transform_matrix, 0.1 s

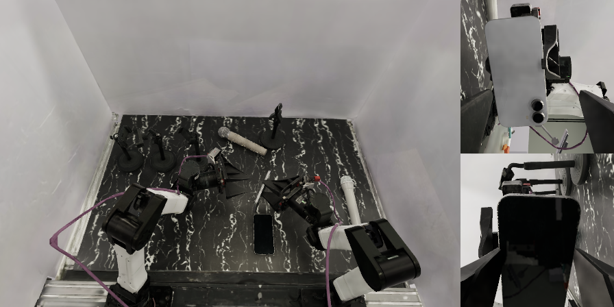R 327 -101 147, 75 66 -11, -10 -4 -99, 71. L 331 -20 172, 25 -97 -2, 3 -1 100, 90. Camera -82 36 943, 57 -1 -82, 1 -100 2
right matrix: 0.657 -0.103 0.747 0.327 -0.753 -0.044 0.656 -0.101 -0.035 -0.994 -0.106 0.147; gripper: 0.071
left matrix: 0.968 0.027 0.248 0.331 0.249 -0.009 -0.969 -0.020 -0.024 1.000 -0.016 0.172; gripper: 0.090

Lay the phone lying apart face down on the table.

right matrix: 0.704 -0.008 0.710 0.319 -0.710 0.001 0.704 -0.093 -0.007 -1.000 -0.005 0.176; gripper: 0.030
left matrix: 0.974 0.003 0.225 0.331 0.225 0.002 -0.974 -0.025 -0.003 1.000 0.001 0.176
